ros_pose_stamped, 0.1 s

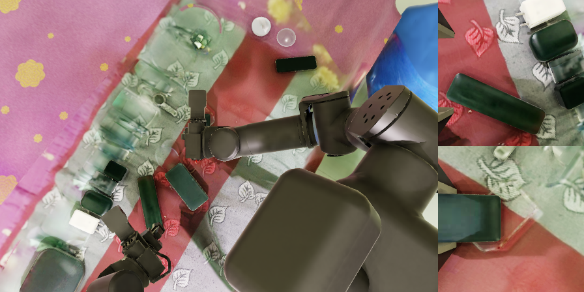R 354 -146 12, 16 -21 -97, -80 -60 0, 55. L 291 181 91, 25 -6 -97, -26 -97 0, 77. Camera 155 28 1224, 11 -15 -98, -80 -60 0
right_pose: {position: {x: 0.3541, y: -0.1455, z: 0.0121}, orientation: {x: 0.887, y: -0.442, z: 0.118, w: 0.059}}
right_gripper: {position: 0.0551}
left_pose: {position: {x: 0.2912, y: 0.1807, z: 0.0910}, orientation: {x: 0.983, y: -0.129, z: 0.127, w: 0.015}}
left_gripper: {position: 0.0771}

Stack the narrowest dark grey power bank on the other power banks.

right_pose: {position: {x: 0.3544, y: -0.1453, z: 0.0305}, orientation: {x: 0.887, y: -0.442, z: 0.118, w: 0.059}}
right_gripper: {position: 0.0420}
left_gripper: {position: 0.0779}
